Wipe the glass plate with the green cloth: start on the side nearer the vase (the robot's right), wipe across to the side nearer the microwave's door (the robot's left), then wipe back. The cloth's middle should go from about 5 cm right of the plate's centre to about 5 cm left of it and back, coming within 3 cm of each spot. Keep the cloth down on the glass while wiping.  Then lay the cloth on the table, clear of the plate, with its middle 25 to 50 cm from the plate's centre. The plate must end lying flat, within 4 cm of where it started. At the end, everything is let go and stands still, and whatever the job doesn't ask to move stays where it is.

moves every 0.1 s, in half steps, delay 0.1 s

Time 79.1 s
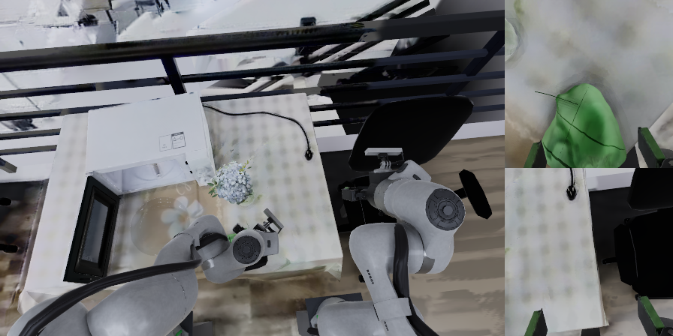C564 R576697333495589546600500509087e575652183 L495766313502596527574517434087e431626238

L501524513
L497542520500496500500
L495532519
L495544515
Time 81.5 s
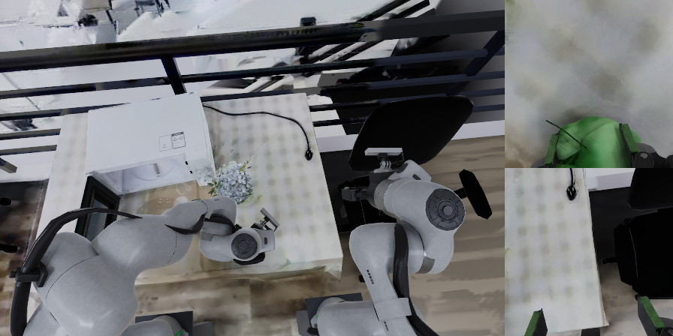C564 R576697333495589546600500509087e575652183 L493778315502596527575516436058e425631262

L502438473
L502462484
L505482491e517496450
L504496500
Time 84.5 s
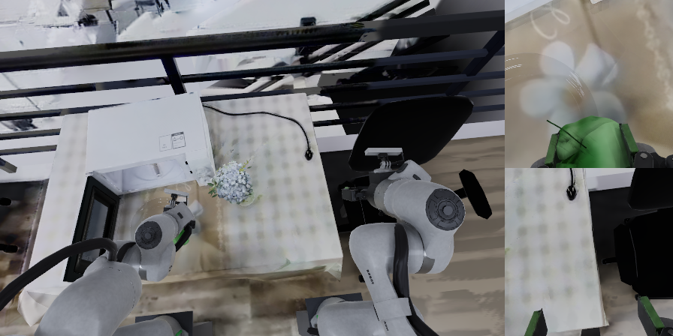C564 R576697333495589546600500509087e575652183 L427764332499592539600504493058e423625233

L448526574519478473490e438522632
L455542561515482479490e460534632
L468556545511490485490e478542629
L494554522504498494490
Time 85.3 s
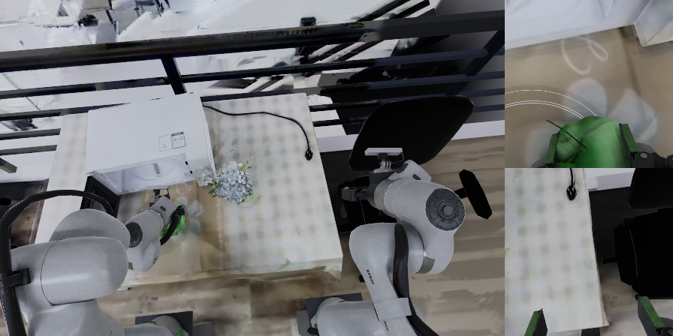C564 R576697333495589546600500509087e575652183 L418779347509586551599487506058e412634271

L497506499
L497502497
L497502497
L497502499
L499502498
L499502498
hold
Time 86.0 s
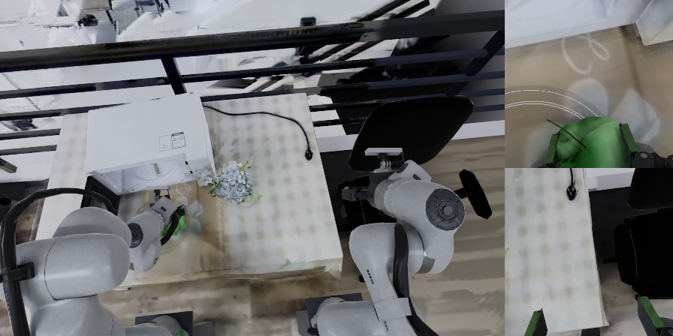C564 R576697333495589546600500509087e575652183 L417780347508586551599487506058e413635272

hold
hold
L481502497
L462502496
L439500494
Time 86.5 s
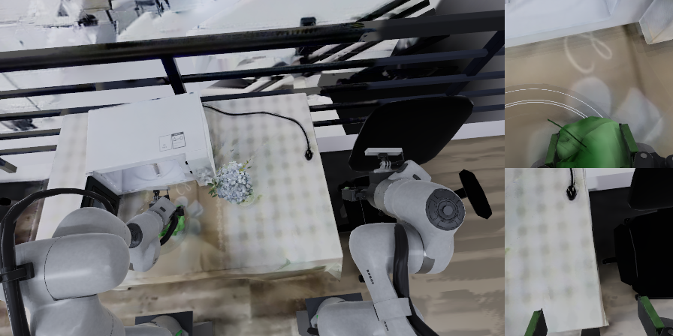C564 R576697333495589546600500509087e575652183 L415780347508586551599487506058e411635272

L434500496
L435500498
L437500499
L439498498
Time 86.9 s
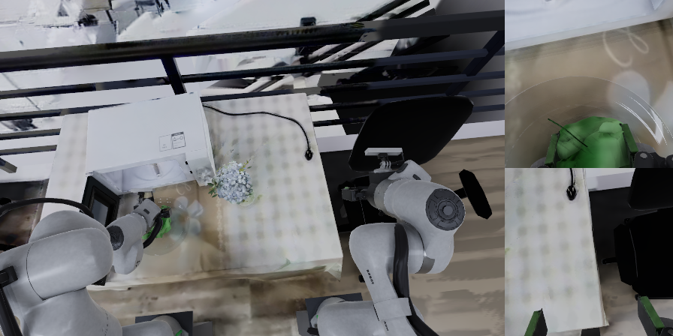C564 R576697333495589546600500509087e575652183 L401780345508586551599487506057e403636272

L437498497
L452500499
L463502499
L500500500
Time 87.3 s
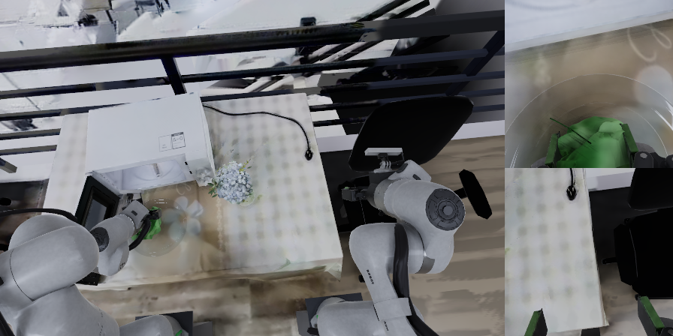C564 R576697333495589546600500509087e575652183 L393780344509586551599487506057e398636271

L500500500
L503498503
hold
L509498501
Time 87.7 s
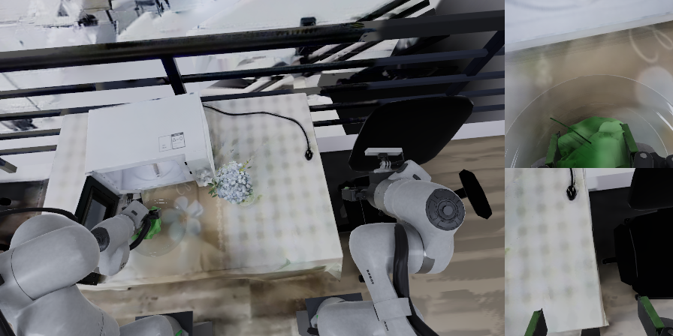C564 R576697333495589546600500509087e575652183 L394780344508586551599487506057e398636271

hold
hold
hold
hold
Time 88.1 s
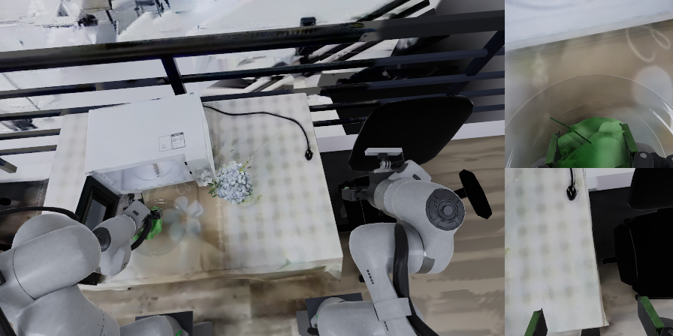C564 R576697333495589546600500509087e575652183 L394780344508586551599487506057e398636271

hold
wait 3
L487500499500488500490
L472500500499474498490
L467500498500468500490
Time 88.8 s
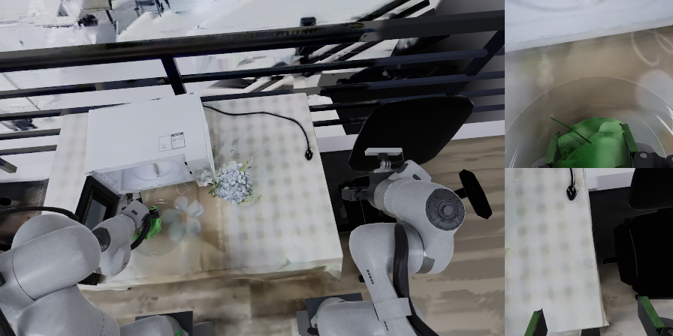C564 R576697333495589546600500509087e575652183 L392780344506586551598486512057e399636271

L471500497500468500490
L468502495499468503490
L466502496499470503490
L480502497499484503490
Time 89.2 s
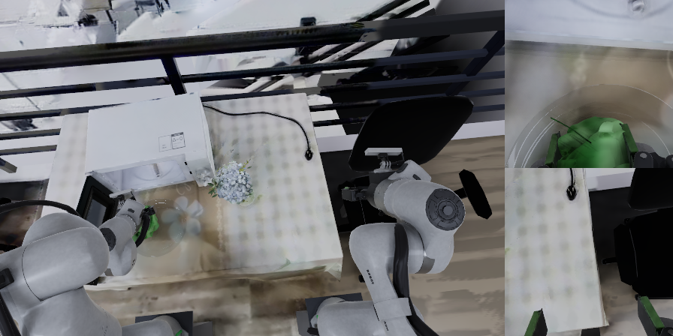C564 R576697333495589546600500509087e575652183 L386779344494585552593486535057e403636271

L492502497
L496502495
L497502497
L499502496
L499502496
L499502496
hold
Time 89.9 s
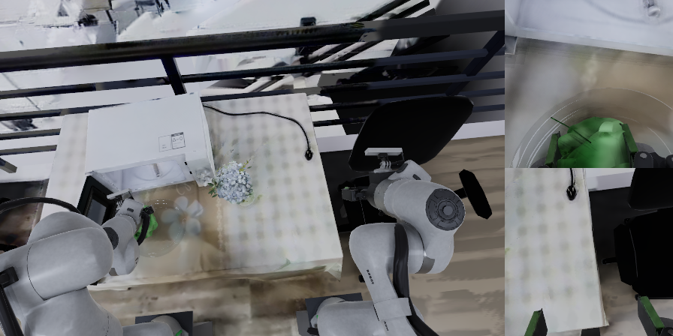C564 R576697333495589546600500509087e575652183 L384780344491585551591487539057e405635272

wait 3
L518500502
L536500503
L556498506
L564496509
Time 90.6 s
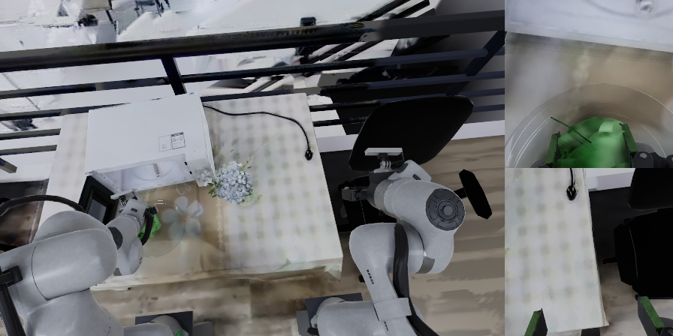C564 R576697333495589546600500509087e575652183 L389780344491586550591487539057e407635272

L566498508
L566498508
L564498509
L563498507
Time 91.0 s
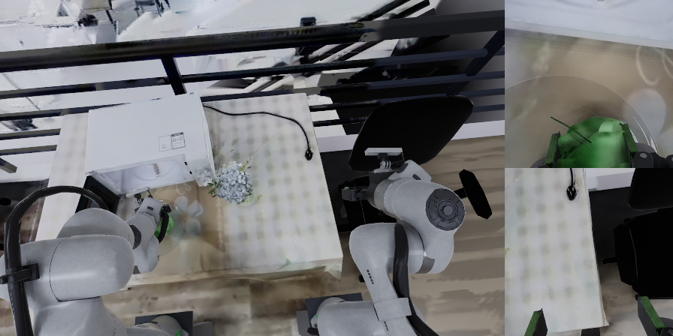C564 R576697333495589546600500509087e575652183 L402780345491586551591487539057e416635272

L548498507
L533498506
L511498506
L504498505
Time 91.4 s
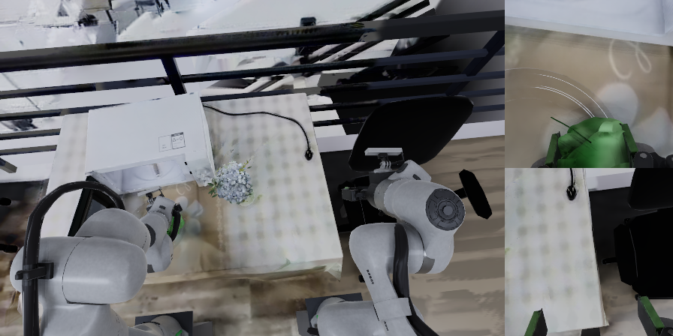C564 R576697333495589546600500509087e575652183 L411780346491586551591487539057e421635271

L501498504
L501498504
L501498504
hold
hold
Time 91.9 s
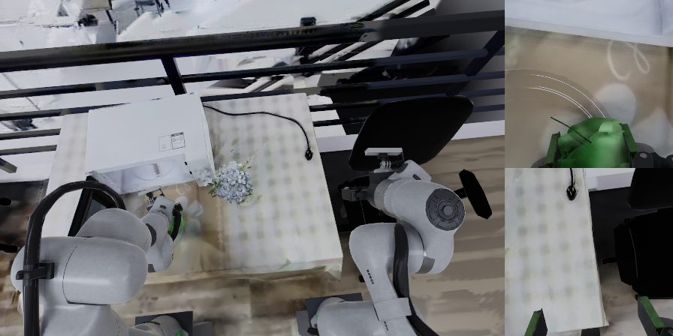C564 R576697333495589546600500509087e575652183 L411779346491586551591487539057e422635271

hold
hold
L500484500
L500466500
L518446484498490494490
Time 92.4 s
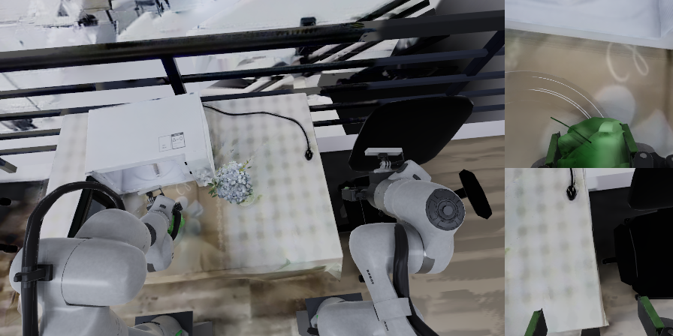C564 R576697333495589546600500509087e575652183 L411778347491585551591487539057e422634269

L535440469494480491490
L571462446488462485490
L591486432482444481490e565502479
L620500412477428475490e564516516
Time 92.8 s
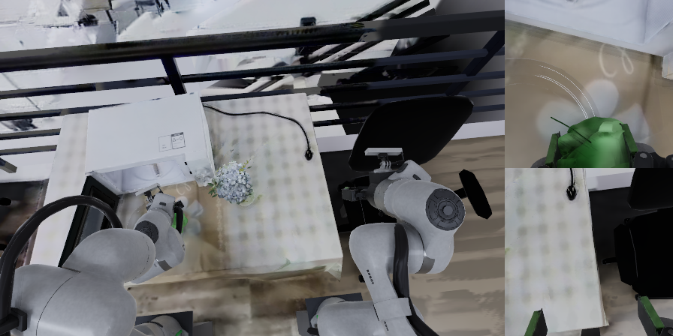C564 R576697333495589546600500509087e575652183 L415768343488587548585484550057e423628255

L670506381473412463490e563518523
L722514344468396457490e570522526
L760522314465384454490e582530534
L784534298459374452490e593536539
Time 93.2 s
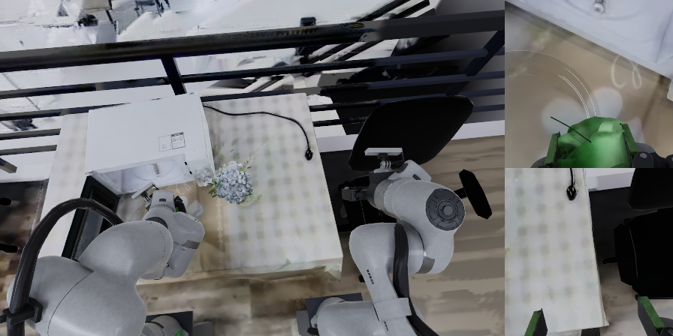C564 R576697333495589546600500509087e575652183 L415765342479587545571482568057e428629257

L799538288457368450490e617540518
L778562304459384456490e627550527
L753580329464400458490e621558534
L710588368470424467490e604556541
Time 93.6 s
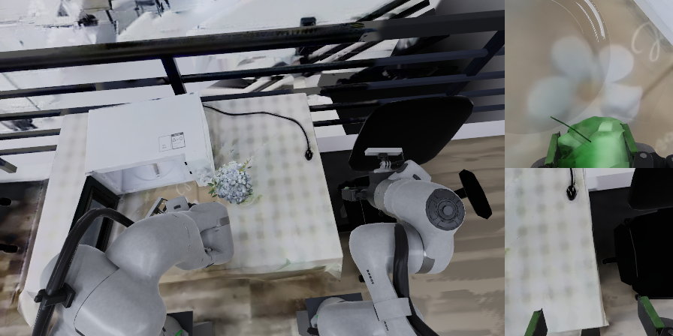C564 R576697333495589546600500509087e575652183 L433768328475592529537481591057e437633260

L645588410479450478490e582554543
L563564462488478492490e544538536
L492532501
L482502509
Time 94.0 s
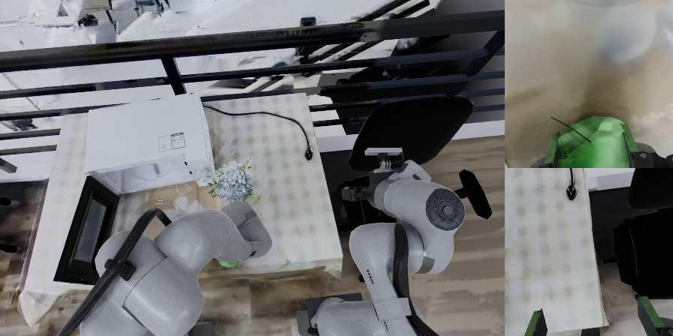C564 R576697333495589546600500509087e575652183 L456783314481597512509489599057e450641266

L496498500
L500502494
L494500496
L493500498
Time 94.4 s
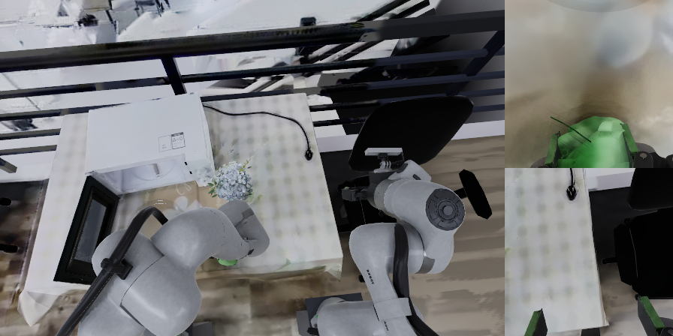C564 R576697333495589546600500509087e575652183 L455783315482598513509489599057e449641267

L496500500
hold
hold
L500498500501500502530
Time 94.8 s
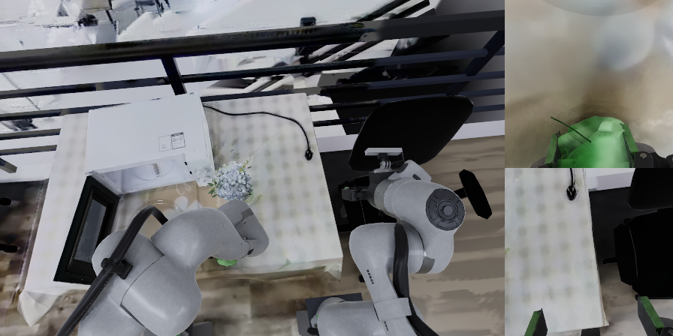C564 R576697333495589546600500509087e575652183 L454783314481597512509489599057e449641267

L500498500500500500530
L500498500500500500530
L500498500500500500522
L502494499500500500514e482496509
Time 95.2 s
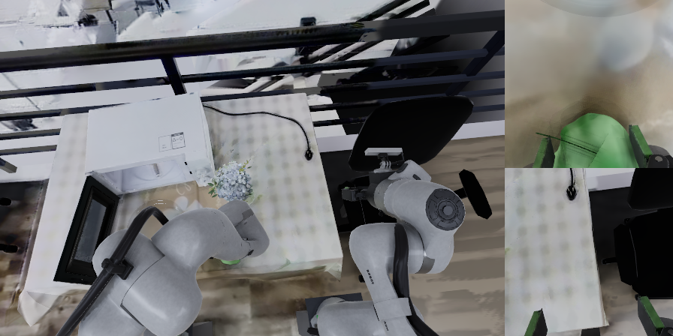C564 R576697333495589546600500509087e575652183 L454783314481597513509489599079e449641267

L501492497e478494511
L508448493
L507430486504502499500
L516426487505502496500
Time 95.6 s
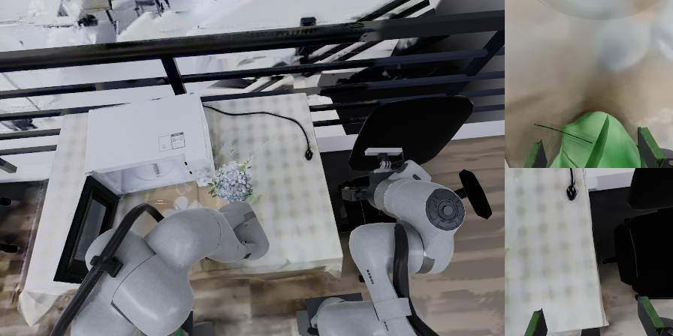C564 R576697333495589546600500509087e575652183 L455777314481597513509489599087e446639266

L505472490e508484454
L499500496e514500486
L497506503
hold
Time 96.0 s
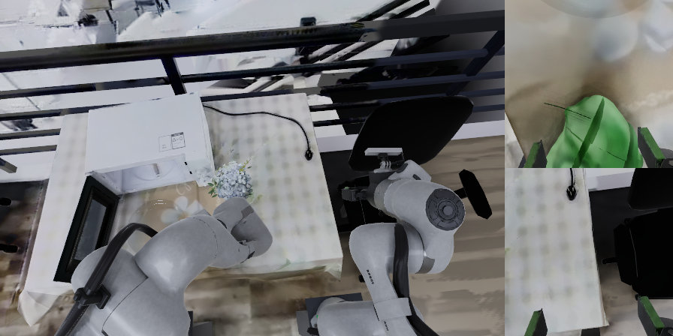C564 R576697333495589546600500509087e575652183 L457770312482597515510487599087e446635258

hold
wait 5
L474476517510502498500
L445454535520502496500
L426438542526502494500
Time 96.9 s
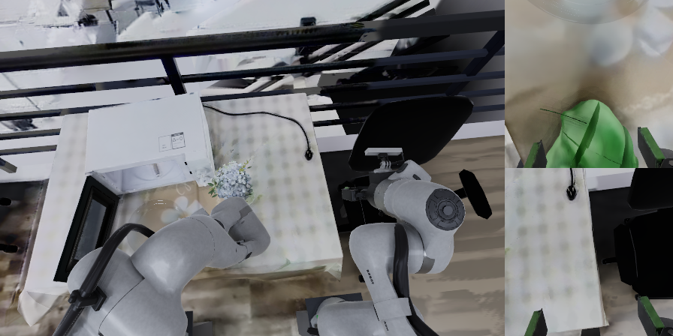C564 R576697333495589546600500509087e575652183 L453768315483597519510482598087e443633256

L430442536524504495500
L463470521513502499500
L491494504
L504506500
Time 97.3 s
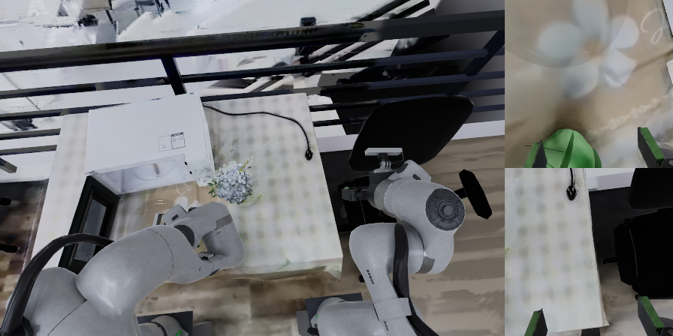C564 R576697333495589546600500509087e575652183 L442758321487594531511470595087e429627248

L501502504
hold
hold
hold
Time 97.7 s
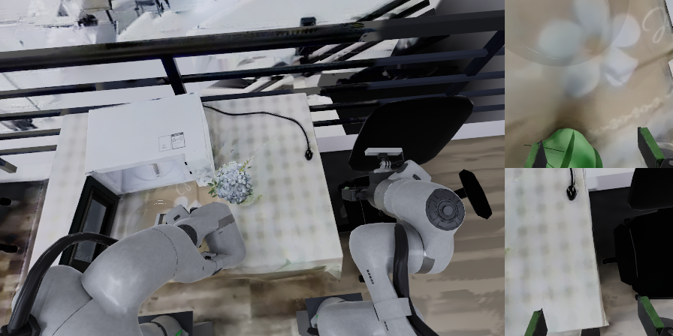C564 R576697333495589546600500509087e575652183 L443759321486594531511470595087e430627249

hold
hold
hold
hold
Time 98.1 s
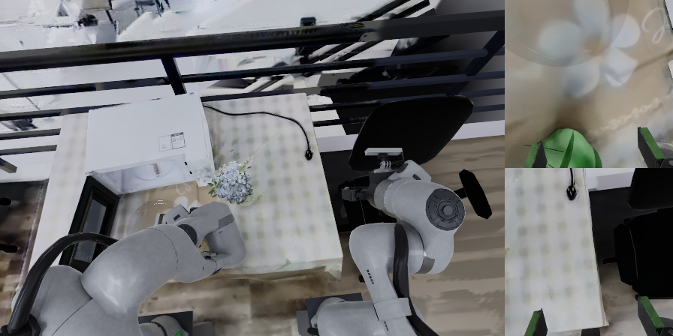C564 R576697333495589546600500509087e575652183 L443759321486594531511470595087e430627249

hold
hold
hold
hold
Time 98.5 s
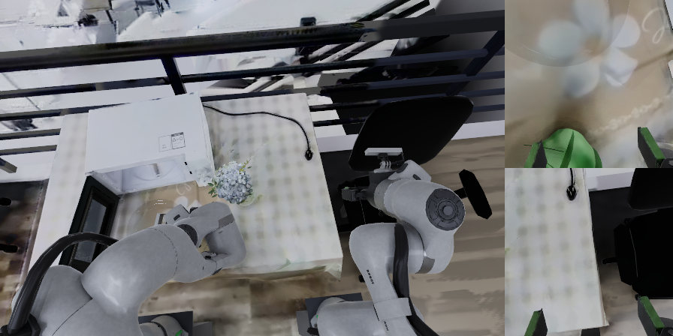C564 R576697333495589546600500509087e575652183 L443759321486594531511470595087e430627249

hold
hold
hold
hold
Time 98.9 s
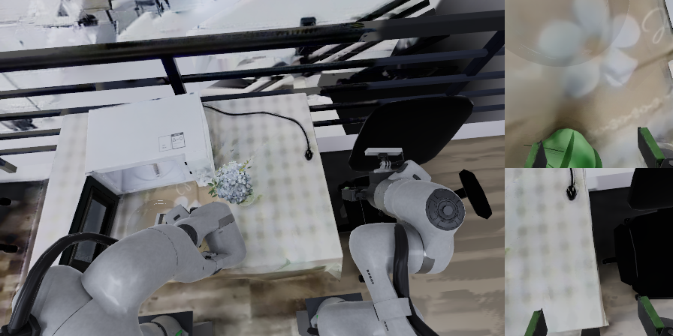C564 R576697333495589546600500509087e575652183 L443759321486594531511470595087e430627249

done
